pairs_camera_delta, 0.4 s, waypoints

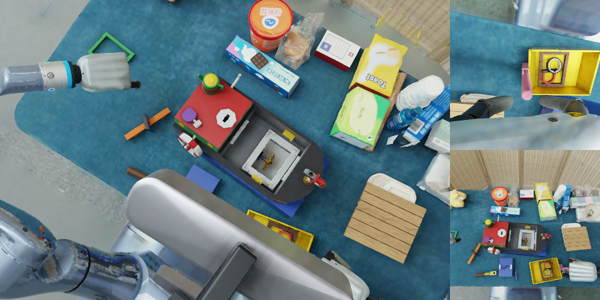R 210 265 858, 1 13 99, -94 -35 5, 34, tips -15 100 119, -28 131 136, -31 81 85, -49 78 81, -63 79 64. L -258 -155 951, -5 28 96, 99 -8 8, 37, tips 18 96 122, 36 128 136, 29 80 71, 47 78 67, 63 84 55. Camera 1083, 0 -17 -99

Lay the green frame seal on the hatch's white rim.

R: position x=+69 y=-40 z=-28 rotation rx=-6.8 ry=-0.5 rz=+24.7 grip=+8 thumb thumb_x=+0 thumb_y=+0 thumb_z=+0 index index_x=+0 index_y=+0 index_z=+0 ring ring_x=+0 ring_y=+0 ring_z=+0 | L: position x=-52 y=-57 z=+89 rotation rx=+4.4 ry=-8.2 rz=-24.9 grip=-1 thumb thumb_x=+0 thumb_y=+0 thumb_z=-1 index index_x=+0 index_y=+0 index_z=+0
